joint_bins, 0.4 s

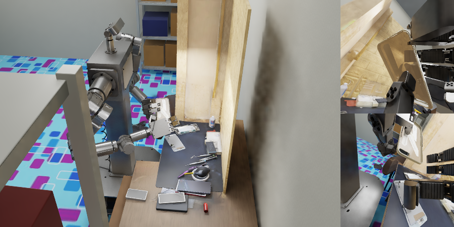R joints -129 94 -127 119 147 -7 56, 284 -61 147, -22 86 -45, -96 -10 27, 106, tips -60 -37 150, -93 -156 147, -70 -177 144, -6 -90 64. L joints -77 -91 -70 67 -115 -94 54, 272 11 193, 97 -21 8, -19 -58 79, 0, tips -57 101 105, -54 107 107, -24 110 103, -12 105 31. Camera 494 -1623 1291, -8 82 -56, 99 10 0

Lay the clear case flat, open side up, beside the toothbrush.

127 130 128 125 126 125 128 221 128 128 128 128 128 128 128 128 128 128 128 128 128 128 128 128 128 128 128 0 128 128 128 128 128 128 128 128 128 128 128 128
